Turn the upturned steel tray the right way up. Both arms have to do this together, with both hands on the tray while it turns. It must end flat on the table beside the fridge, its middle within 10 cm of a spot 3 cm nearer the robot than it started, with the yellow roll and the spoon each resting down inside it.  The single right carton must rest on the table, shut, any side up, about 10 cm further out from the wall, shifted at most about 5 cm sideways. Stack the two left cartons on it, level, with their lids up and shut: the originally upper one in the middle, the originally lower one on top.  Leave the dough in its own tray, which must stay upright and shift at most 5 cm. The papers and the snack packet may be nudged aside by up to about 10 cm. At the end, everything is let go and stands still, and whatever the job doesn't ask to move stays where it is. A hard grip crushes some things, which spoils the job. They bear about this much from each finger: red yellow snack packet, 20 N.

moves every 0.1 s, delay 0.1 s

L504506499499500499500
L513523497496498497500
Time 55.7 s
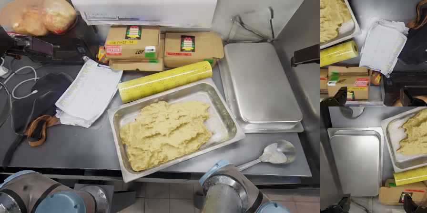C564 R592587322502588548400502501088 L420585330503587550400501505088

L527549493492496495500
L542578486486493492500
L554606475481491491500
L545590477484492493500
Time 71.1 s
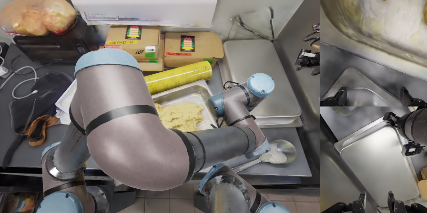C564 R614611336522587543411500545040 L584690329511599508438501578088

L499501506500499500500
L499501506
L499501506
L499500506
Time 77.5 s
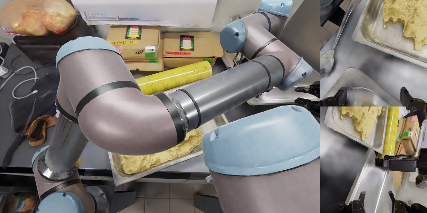C564 R614628323457563565468422554040 L585649338512595472437529573088

R500507495503503512500 L499492511
R500506496503503511500 L499494511499499500500
R500506496503503510500 L499494510
R500505496502503509500 L499495510
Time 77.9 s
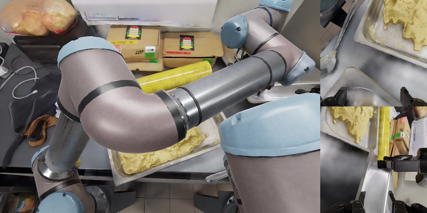C564 R614630322453557568478418553040 L585647339512595471437530572088

R500504497502502508500 L499496510499499500500
R500504497502502507500 L499496510
R500504498501502506500 L499497510
R500504498501502506500 L499497510
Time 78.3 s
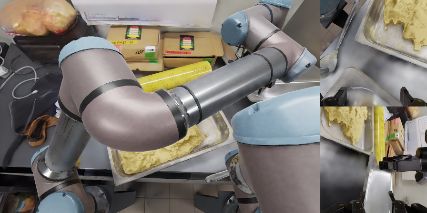C564 R614631321451552569484416552040 L585645339512595470437531571088

R500504498501502506500 L499497510
R500503498501502505500 L499498510500499500500
R500503498501502505500 L499498510
R500503498502501505500 L499498509
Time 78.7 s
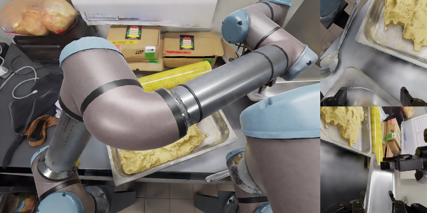C564 R614632320449550571489415552040 L585644339512594469437531571088

R500503498502501505500 L499498510499500500500
R500503498502501505500 L499498510
R500503497501502506500 L499498510
R500503497501502506500 L499498510
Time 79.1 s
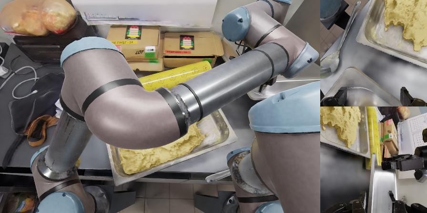C564 R614632320448546572493414551040 L585643340512594468437532571088

R500503498501502505500 L499498509
R500502499501501503500 L499499509
L499500509
L499501508
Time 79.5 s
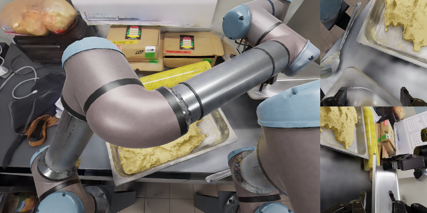C564 R614633319447544573497414550040 L585643340512594467438533571088

L499501509
L499501509
L499501508
L499502508
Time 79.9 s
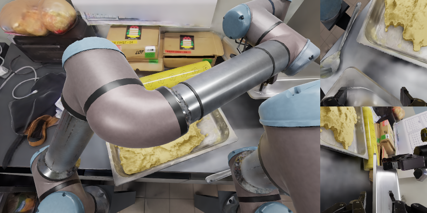C564 R614633319447543573498413550040 L585642340512594467438533571088

L499502508
L499501508
L499500509
L499500509
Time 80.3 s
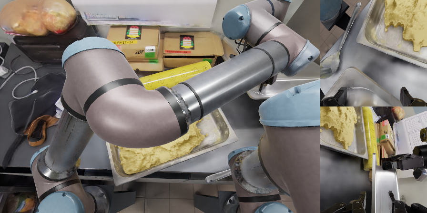C564 R614633319447543573498413550040 L585643340512594467438533571088

L499501508
L499502508
L499502508
R497503504 L499502508
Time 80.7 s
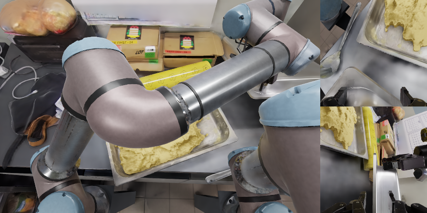C564 R614633319447543573498413550040 L585642340512594467438533571088

R494506508 L499501508
R494506508 L499501508
R492508511 L499501508
R491509513 L499501508
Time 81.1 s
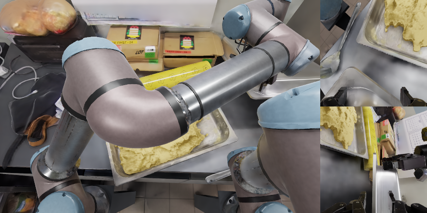C564 R614634320447543573498413550040 L585643340512594467438533571088

R492507511 L500500508
R491508512 L500500508
R490508513 L499500508
R490509514 L499501508
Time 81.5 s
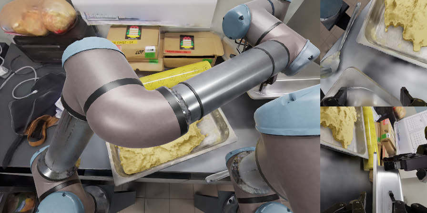C564 R612636323447543573498413550040 L585643340512594467438533571088

R489509515 L499501508
R489509515 L499501508
R489509515 L499501508
R491507512 L499502508
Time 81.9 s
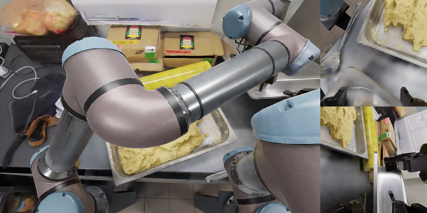C564 R609638327447544573498413550040 L585642340512594467438533571088

R494505508 L499502508
R496503505500500501460 L499502508
R498502502500500501460 L499502508
R499501501500500501460 L499502508
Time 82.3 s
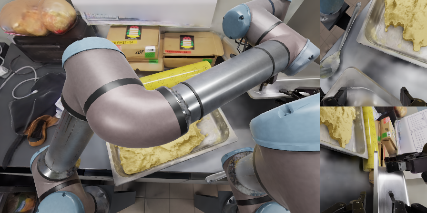C564 R608639329447543573498413550040 L585642340512594467438533571088

L499502508
R499500500500500500473 L499502508
R499500500500500500487 L499501508
R500500500500500500489 L499502508
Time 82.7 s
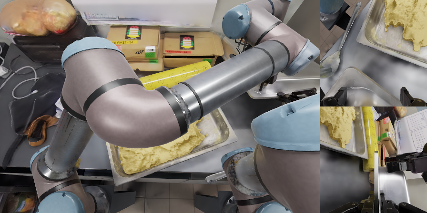C564 R607640329447543573498413550011 L585642340512594467438533571088

R500500500500500500489 L499502508
R500500500500500500489 L499502507
L499502507
L499502507
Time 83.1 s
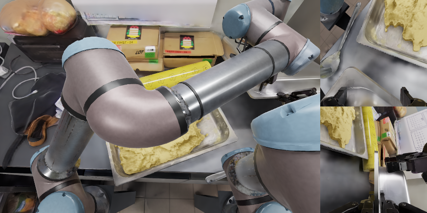C564 R607640329447543573498413550011 L585642340512594467438533571088

L499502507
L499502507
L499502507
L499502507
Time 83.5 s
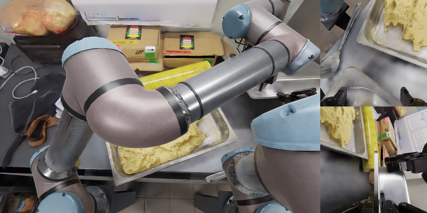C564 R607640329447543573498413550011 L585642340512594467438533571088

L498499504
L497496501
L495493498
L493490495
L488489495
L483490496
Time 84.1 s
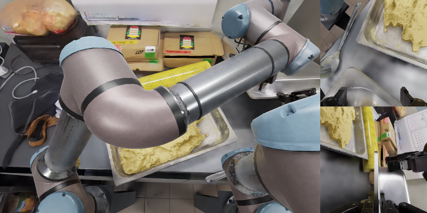C564 R607640329447543573498413550011 L584642340512594468437532571088

L480492498
L477494501
L475496504
L475497505
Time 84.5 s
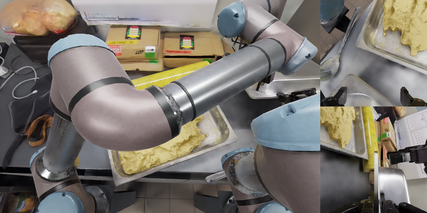C564 R607640329447543573498413550011 L580640339512594468437532571088

L474497506
L474497506500499500500
L474498507499497499500
L475498508498495498500
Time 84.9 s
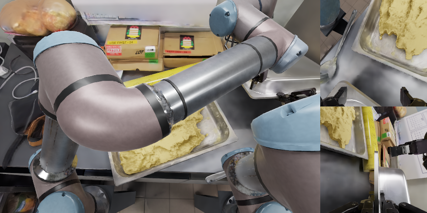C564 R607640329447543573498413550011 L574639340512594468437532571088

L480500509496490494495
L485502510495484491495
L492504510493479488490
L496505511492476486490
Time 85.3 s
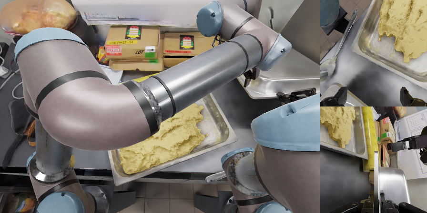C564 R607640329447543573498413550011 L570639342516593467434536567088

L500506511491474486489
L501506511491473485490
L502506511491473485489
L502506511491473485491
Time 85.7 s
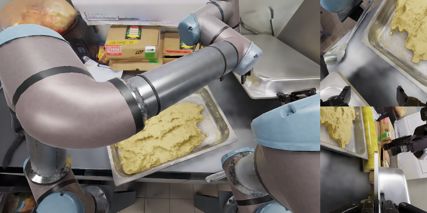C564 R607640329447543573498413550011 L570641345536587466427549547076

L502506511491473485490
L502506511491473485491
L502506511491473485490
L502506511491473485491
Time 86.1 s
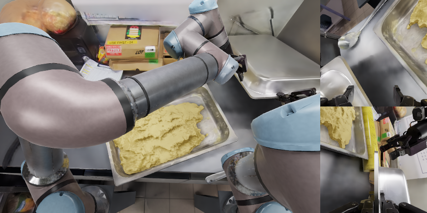C564 R607640329447543573498413550011 L571643348554579470425561526067

L502506511491473484489
L502506512490473484490
L502508512490473484490
L501509512490473485490
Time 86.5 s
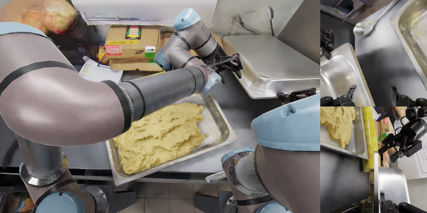C564 R607640329447543573498413550011 L572644350570569479431572505057

L501509511490473485490
L501509511490472485491
L501509512490472485490
L502509512490472485491
